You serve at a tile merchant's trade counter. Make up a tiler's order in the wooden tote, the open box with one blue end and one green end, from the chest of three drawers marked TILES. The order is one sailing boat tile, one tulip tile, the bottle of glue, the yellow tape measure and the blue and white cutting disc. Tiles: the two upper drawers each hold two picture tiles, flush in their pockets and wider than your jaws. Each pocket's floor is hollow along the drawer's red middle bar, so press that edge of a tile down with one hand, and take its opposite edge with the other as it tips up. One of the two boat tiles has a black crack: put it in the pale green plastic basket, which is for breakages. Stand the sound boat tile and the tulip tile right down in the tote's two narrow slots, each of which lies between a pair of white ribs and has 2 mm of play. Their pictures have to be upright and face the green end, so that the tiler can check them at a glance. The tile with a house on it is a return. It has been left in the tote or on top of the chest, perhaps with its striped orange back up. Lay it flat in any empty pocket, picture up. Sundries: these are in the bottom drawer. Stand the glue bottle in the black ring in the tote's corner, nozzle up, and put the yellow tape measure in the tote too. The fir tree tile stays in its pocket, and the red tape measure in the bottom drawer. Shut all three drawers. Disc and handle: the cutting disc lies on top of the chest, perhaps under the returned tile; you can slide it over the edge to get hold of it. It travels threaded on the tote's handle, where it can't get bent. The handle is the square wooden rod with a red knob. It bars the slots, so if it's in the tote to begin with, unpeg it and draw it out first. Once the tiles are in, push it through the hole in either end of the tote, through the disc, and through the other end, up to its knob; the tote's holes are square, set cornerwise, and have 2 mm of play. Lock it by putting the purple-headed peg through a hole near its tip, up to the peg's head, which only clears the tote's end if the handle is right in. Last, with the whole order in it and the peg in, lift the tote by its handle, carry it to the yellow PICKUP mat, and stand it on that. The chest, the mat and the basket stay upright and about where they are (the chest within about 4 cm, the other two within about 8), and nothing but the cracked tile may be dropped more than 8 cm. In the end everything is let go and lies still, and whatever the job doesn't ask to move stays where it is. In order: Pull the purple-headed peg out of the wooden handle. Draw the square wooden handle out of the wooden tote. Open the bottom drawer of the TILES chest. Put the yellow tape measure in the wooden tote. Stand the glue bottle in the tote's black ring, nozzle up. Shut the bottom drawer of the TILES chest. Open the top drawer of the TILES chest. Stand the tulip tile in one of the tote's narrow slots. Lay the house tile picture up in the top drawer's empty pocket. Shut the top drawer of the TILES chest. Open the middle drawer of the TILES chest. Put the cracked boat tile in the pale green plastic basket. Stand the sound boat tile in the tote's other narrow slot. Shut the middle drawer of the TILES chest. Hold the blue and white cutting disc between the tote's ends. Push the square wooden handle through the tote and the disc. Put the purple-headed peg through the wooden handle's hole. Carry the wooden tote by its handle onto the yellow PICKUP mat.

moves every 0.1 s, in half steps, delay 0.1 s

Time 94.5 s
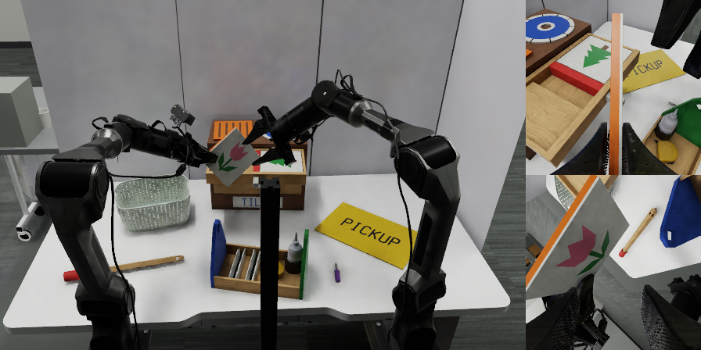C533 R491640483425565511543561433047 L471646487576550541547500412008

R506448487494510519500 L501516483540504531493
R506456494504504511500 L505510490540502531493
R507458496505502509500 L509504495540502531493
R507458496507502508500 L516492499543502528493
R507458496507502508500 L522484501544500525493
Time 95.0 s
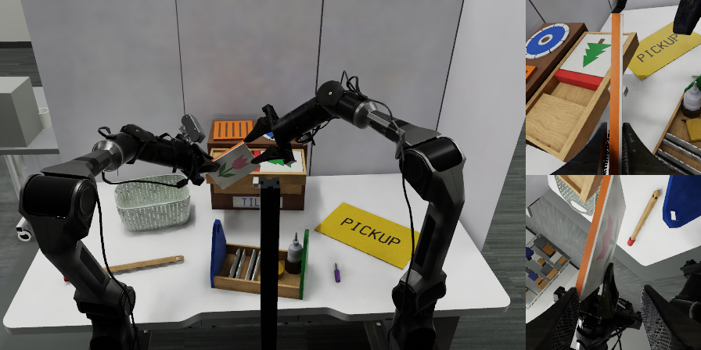C533 R492638481422561511535558426047 L472648482568553550538533414008

R505462496507502508500 L527470504547500520493
R504472499504500507500 L531460504548500517493
R503484501 L519468506534498512493
R501494502 L507480508518496504493
L497490510508494499493
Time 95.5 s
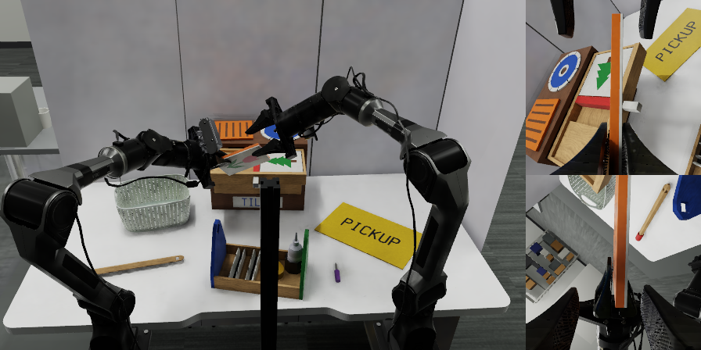C533 R492633481420558513532561427047 L478644481564547561528559425008

L496492508506494498493
L496492508506496498493
L498494507503496497493
L497494505
R490510501 L497496503
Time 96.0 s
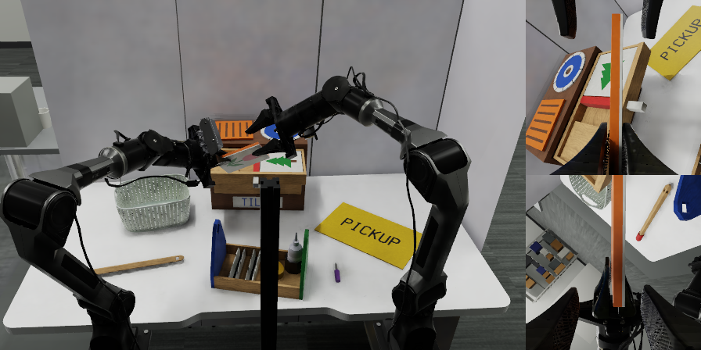C533 R492632481419558513532561428047 L478643482563546563529561427008

R478516503
R472522505
R469524508
R473526509
R481522506
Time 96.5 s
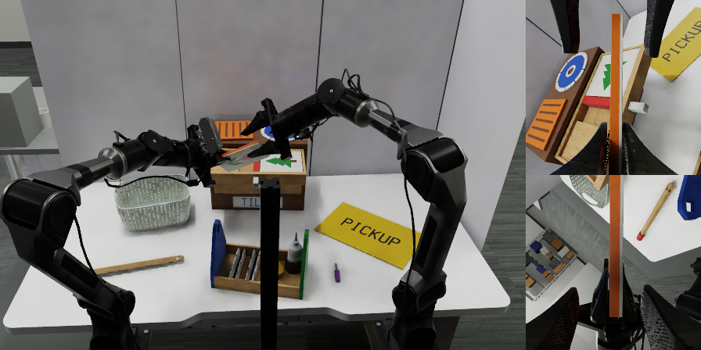C533 R489634481419557513532562428047 L478643482563545564530561427008

R484520508
R481520506
R479524507
R479522507
R483520506
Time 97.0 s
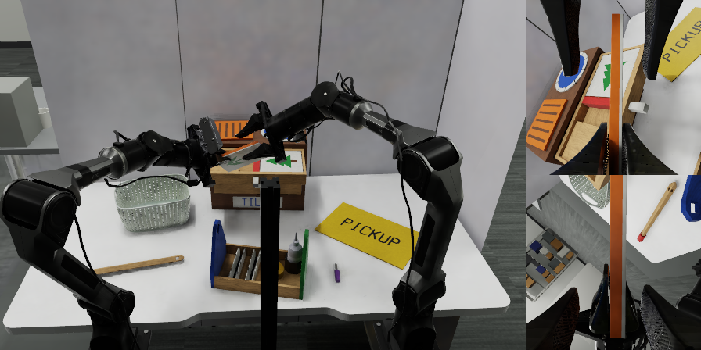C533 R487636482419557513532562428047 L478643482563545564530561427008

R487516504
R491514505
R493512504
R493512504
R495512504
R495512504
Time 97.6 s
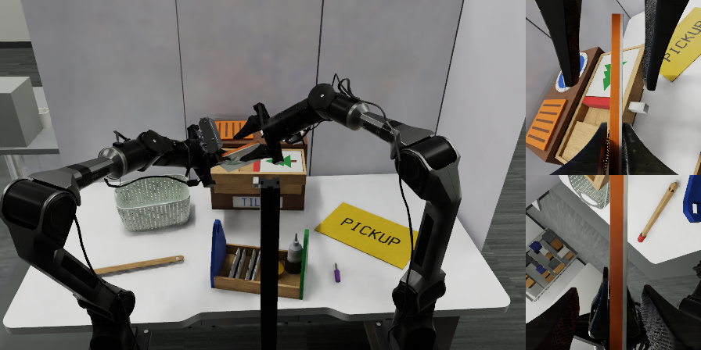C533 R485637482419557513532562428047 L478643482563545564530561427008

R495510504
R496508501
R498504501
hold
hold
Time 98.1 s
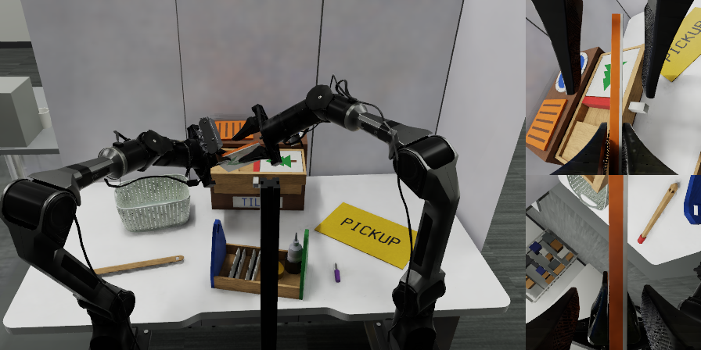C533 R485638482419558513532561428047 L478643482563545564530561427008

hold
R502502499500502500460
R502502499500502500460
R502502499499500498467
R502500499500500500487
R503496501500500500493
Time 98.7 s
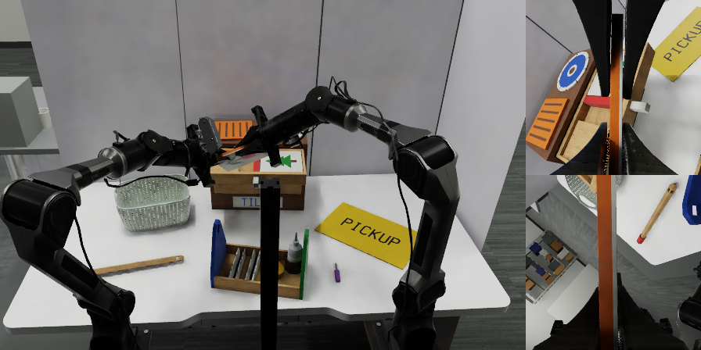C533 R484639482420558513532561427008 L478643483563545564531561427008

R503496501502500499493
R502496499500500500493
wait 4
L502500499501500502523
L500502500501500502523
L500500500501500502516
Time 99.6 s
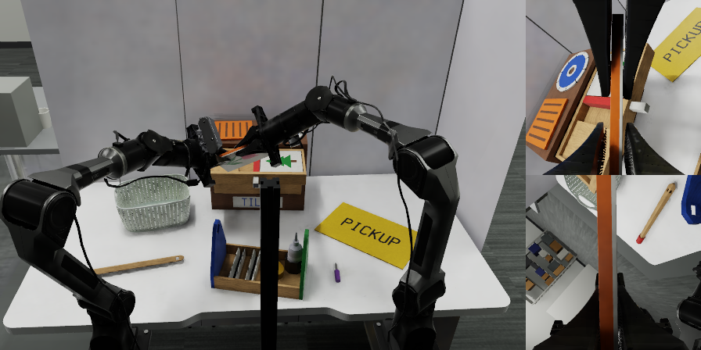C533 R485639482420558513532560427008 L478643482563545564531561427020

hold
R499496503
hold
hold
L487488486
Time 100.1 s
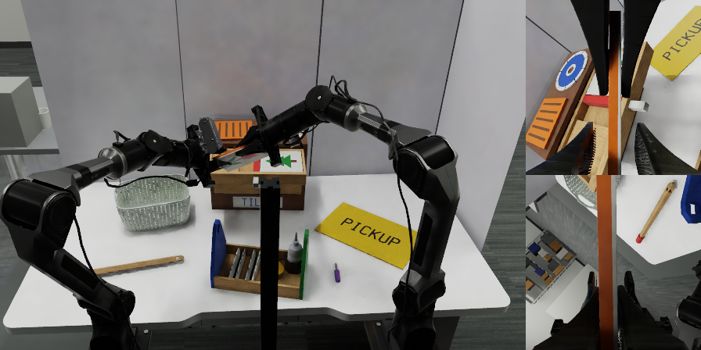C533 R484638482420558513532560427008 L478643482562545564530561427029

L471480470
L461474458
L455478454
R509522482502496489493 L469494466473486477500
R517546463504492480493 L485506482451472455500
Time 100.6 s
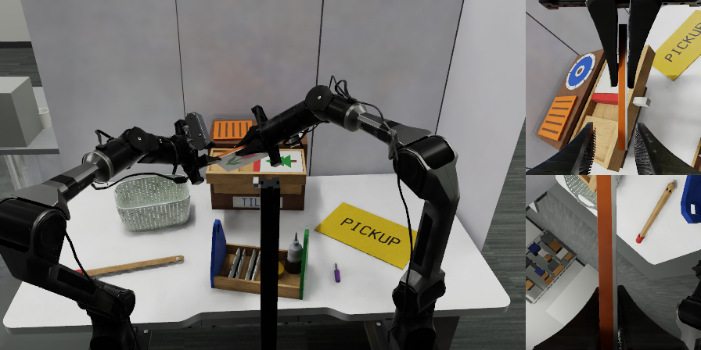C533 R485639482420559513533560427008 L472636477563543565532562428029

R520556453504490473493 L496512493443466445500
R524564445504488469493 L497514497433460434500
R527566442504486467493 L497514497427456428500
R526554453504488473493 L499512496437462439500
R524556458505486471493 L501512496430458431500
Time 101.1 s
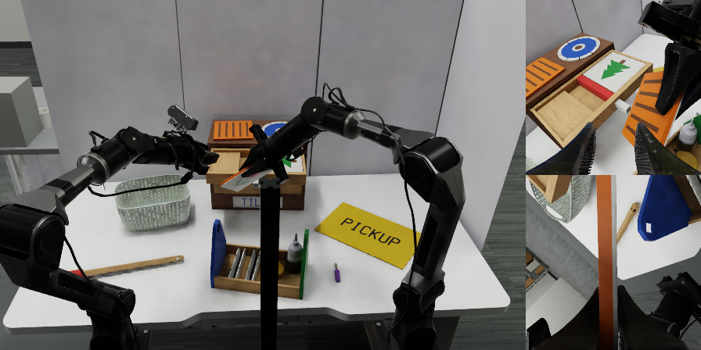C533 R488649474431572509549556433008 L471636475563543565567512427029

R521560461507484466493 L501510496422452421500
R514566466512482462493 L499510496410444410500
R508570474514482459493 L501510496407442405500
R501572483516480459493 L498534482426464443500
R494574487516480459493 L495556466446488483500
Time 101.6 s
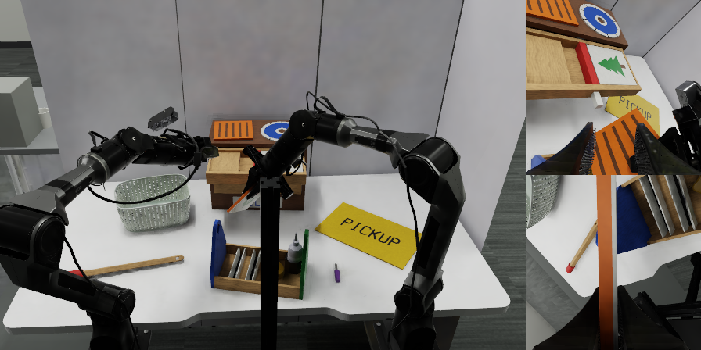C533 R490660467447584509568549445008 L471636475563543565574440469029

R494570489518482458493 L493572454459506510500
R495566491518482460493 L487578449463512521500
R502566489518484460493 L483578449464512525500
R508566485518484458493 L480576448466512524500
R513566483518484458493 L478574446464512525500
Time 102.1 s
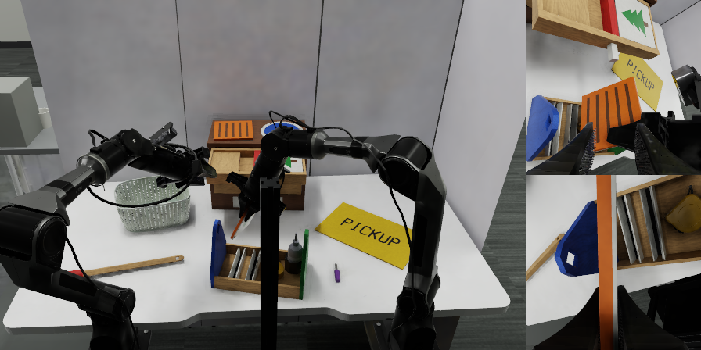C533 R489673464469594514586534462008 L469647467561561550576436486029

R515564482518484458493 L476572447466510524500
R513546489513488470493 L483556462474508517500
R514546491511490471493 L489538479483504512500
R514546491512490473493 L494524489489502506500
R514548491511490471493 L494518496493502504500
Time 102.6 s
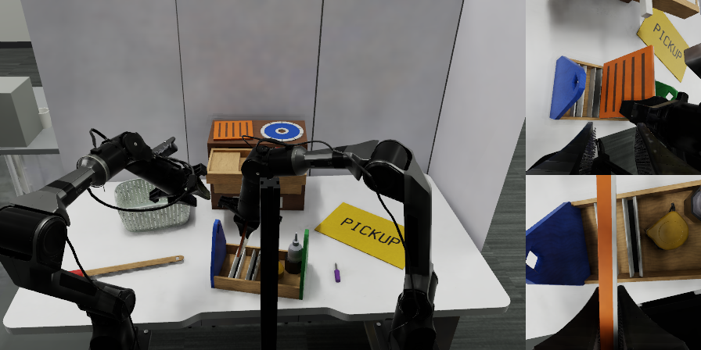C533 R489683461487597521595519474008 L466655460556574537582443491029

R513534494509494478493 L497516497495502504500
R513530496508496480493 L499516496494502502500
R513526496506496481493 L499516496494502502500
R511526496506496481493 L497514497
R509526497507496483493 L499508498
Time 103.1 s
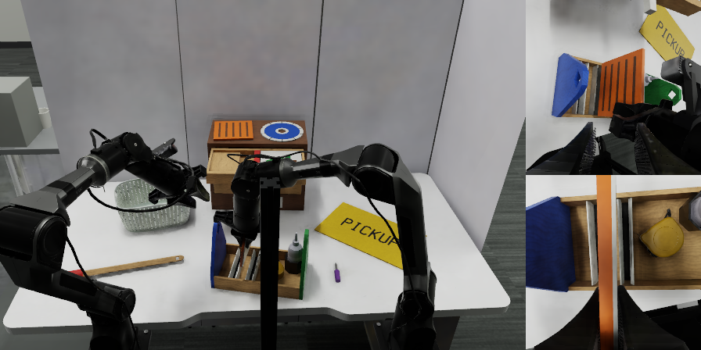C533 R489688460496596526598510481008 L466656459555575536582444492029

R510522499508496485493 L501504497
R508522499508496485493
R510520499508498485493
R511514501504500488493
R511508501503500490493
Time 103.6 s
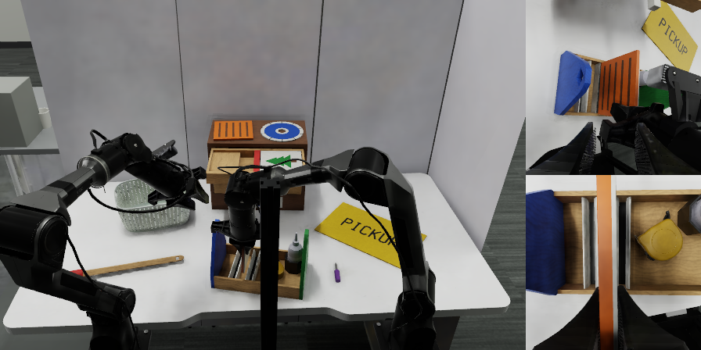C533 R489692459501596530599503485008 L466657459555576535582444492029

R511504502502502493493
R511504502502502493493
R511506502502502493493
R513506502502502493493
R511504501503500495493
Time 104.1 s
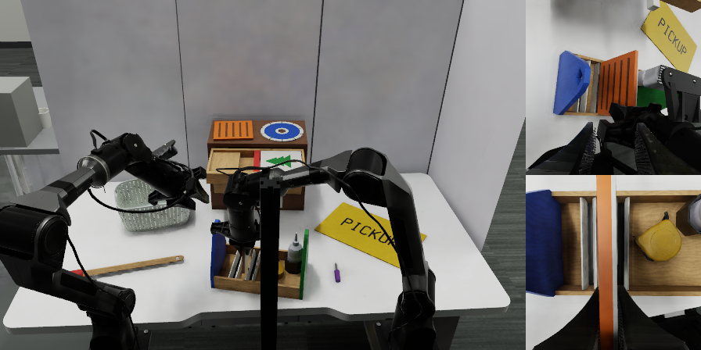C533 R489693459503595530599502485008 L466656459555576535582444492029

R506502500
R506504498
R506504498
R504504499
hold
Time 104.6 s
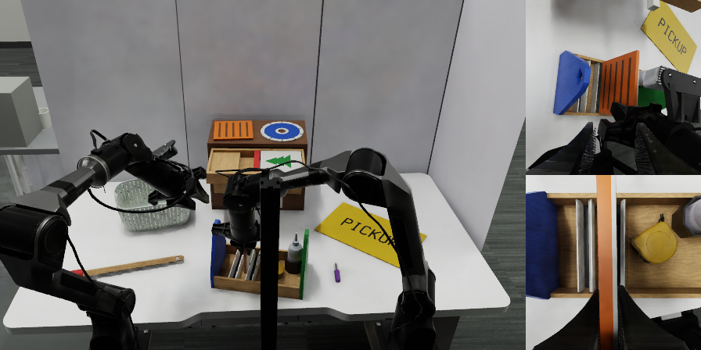C533 R490693459504595531599501485008 L466656459555576535582444492029

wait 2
R500504500499502498493
R500508500
R500514500
R498516501
R497518499
R496514499
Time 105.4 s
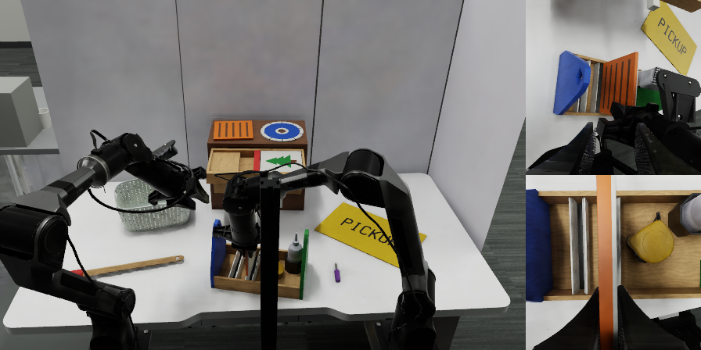C533 R491695459507595531599498484008 L466656459555576535582444492029

R494514500
R492516501
R492518503
R494516502
R494516502
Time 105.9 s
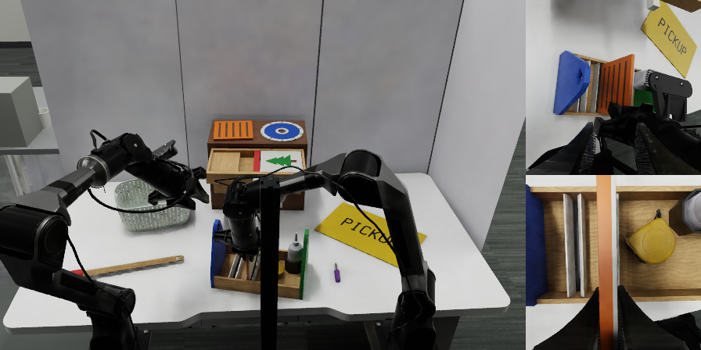C533 R491698459507595531599498484008 L466656459555576535582444492029

R494516502
R494518502
R494514502
R494514502
R494516502
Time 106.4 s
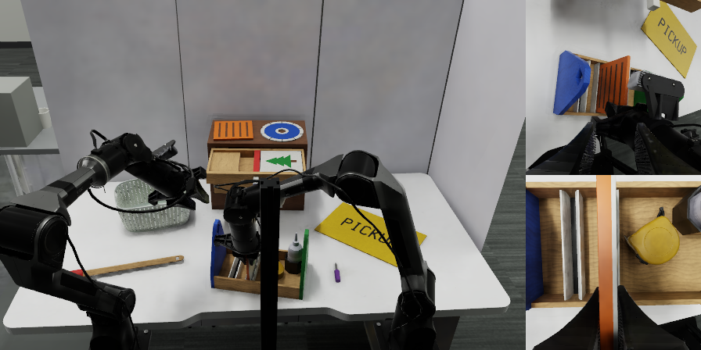C533 R491701459507595531599498484008 L466656459555576535582444492029

R494518502
R494516502
R494516502
R492516503
R494518502
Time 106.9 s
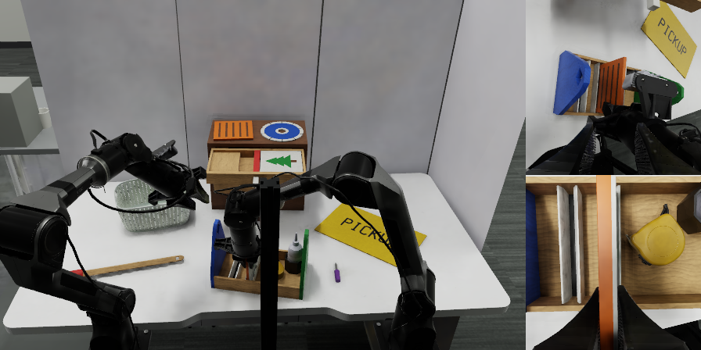C533 R491704459507595531599498484008 L466656459555576535582444492029

R494514502
R494510502
R494506502
R494506502
R494504502
R494506502
R496504501
R496504501
R496504501
R500500500
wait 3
R500500500500500500515 L498496532506486498500
R500500500500500500515 L496494563511470494500
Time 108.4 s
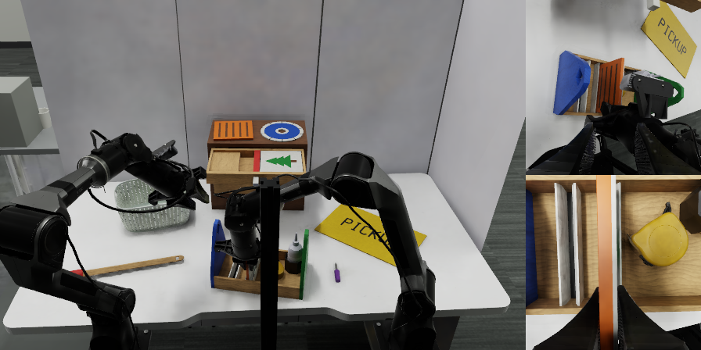C533 R491705459507595531599498484009 L466656459555576535582444492029

R500500500500500500511 L496494558511474494500
R506498498 L491492568513470496507
R509498497 L490492575515466495507
R508498499 L491492560513472496500
R508472491 L487490568515470495500
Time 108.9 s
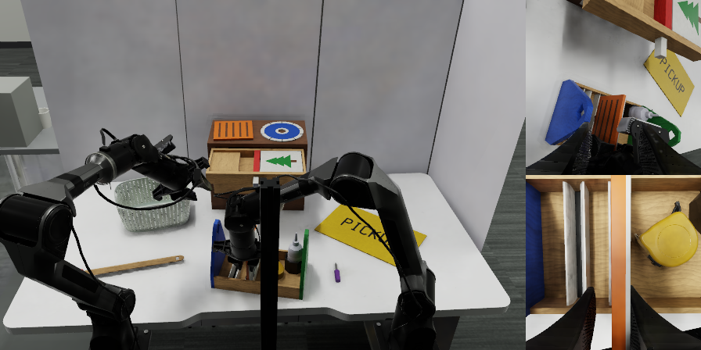C533 R490706459505595531599500484021 L465657471550571550580440506035

R504446482 L485490575516468492500
R499450484 L488492559513476494500
R490436478 L486492566516474492500
R489430474 L485492575518470492500
R492442477 L487492561516474492500
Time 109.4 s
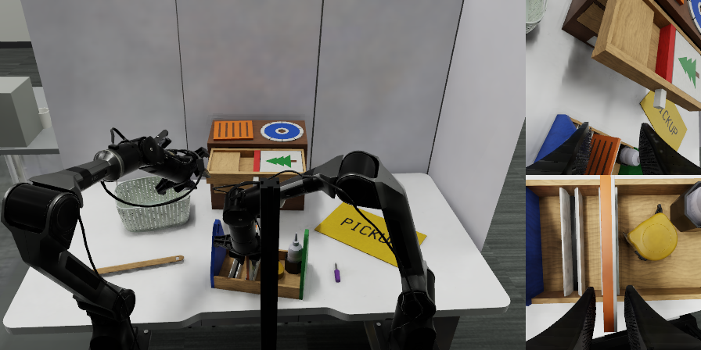C533 R491699457508594532599497483021 L463656484542565564574435517035

R490444497499492504500 L488492565520476489500
R490448514504486505500 L491492573520474485500
R490458514504488505500 L493492559517480488500
R491446524506484506500 L493492566517478482500
R492432539509480508500 L492494575521476480500
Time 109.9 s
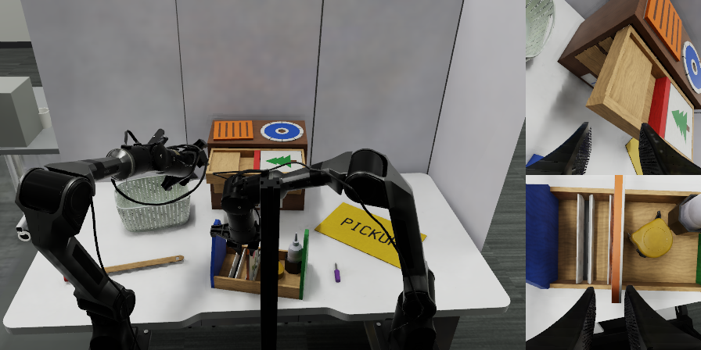C533 R490690457505594533599499489021 L461657497534555576564427524035

R493440534508482506500 L491494560518480483500
R493434542510480505500 L490492556518482483500
R495430548510476505500 L492492558518482479500
R496426552510476505500 L493492559518482477500
R496422558510474505479 L493490561520486478500
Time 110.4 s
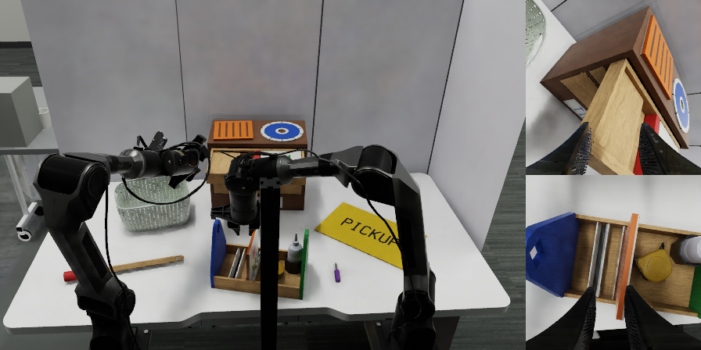C533 R489680465498593538600501502021 L459659509529544585550417526035

R496424563510472505479 L495488559521488480500
R497424566512470504492 L493486561522486478500
R496442546508480504500 L496480546520492485500
R497446547506480504500 L496478546520492485500
R500446555504480505500 L496478550521492482500
